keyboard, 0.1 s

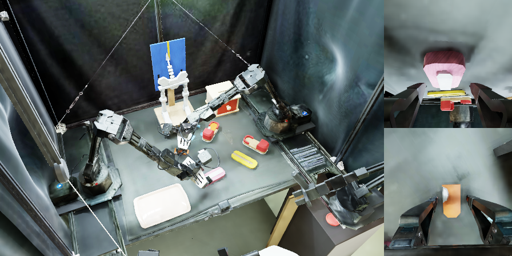R -65 1133 921, -31 95 3, 10 0 99, 55. L 62 1117 756, 60 71 37, -53 0 85, 61. Camera 1153, 0 73 68, 100 0 0

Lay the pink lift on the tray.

R> f2
